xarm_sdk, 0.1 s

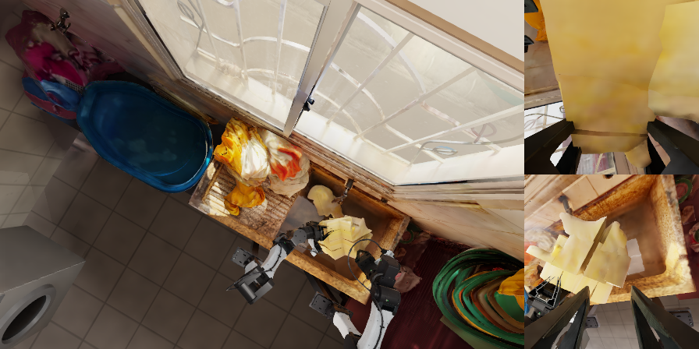R 314 -139 488, 30 15 -94, -31 -92 -25, 55. L 349 20 391, 65 -74 -17, 2 24 -97, 60. Camera 330 362 1678, 6 3 -100, 49 -87 0
right.set_servo_cartesian([314.4, -139.4, 488.4, -165.3, -13.4, -21.9])
right.set_gripper_position(478)
left.set_servo_cartesian([348.6, 20.5, 391.4, -100.1, 9.8, -140.8])
left.set_gripper_position(517)

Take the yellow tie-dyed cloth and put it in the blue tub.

right.set_servo_cartesian([307.9, -174.7, 488.0, -168.4, -18.3, -15.5])
right.set_gripper_position(547)
left.set_servo_cartesian([335.5, 51.3, 415.7, -100.6, 7.3, -131.3])
left.set_gripper_position(174)
